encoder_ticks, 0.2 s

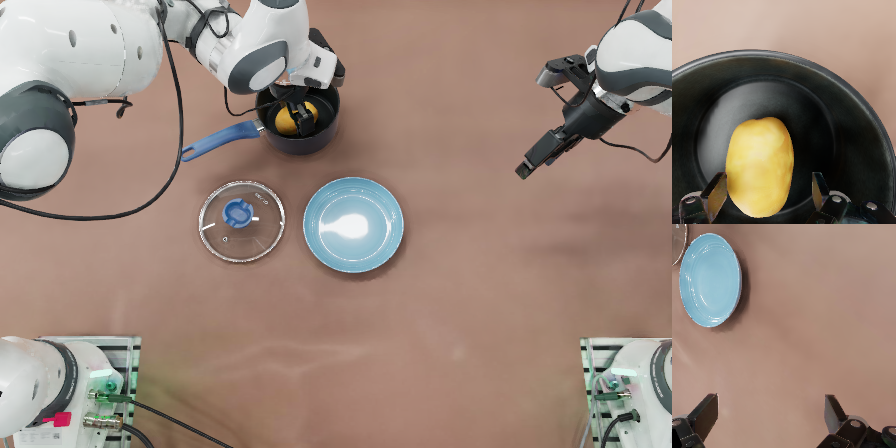R joints 1 -9 17 -146 37 122 -41, 343 -299 183, -29 41 -86, 50 -71 -50, 86. L joints -20 38 -19 -100 15 135 14, 521 130 47, -3 1 -100, -87 -50 2, 72. Camera -47 34 1049, 32 1 -95, 0 -100 -1
2058,1944,2242,391,2471,3431,1577,86,1825,2485,1834,908,2221,3580,2208,72

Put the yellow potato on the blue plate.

2058,1944,2242,391,2471,3431,1577,86,1817,2524,1844,930,2245,3611,2223,72
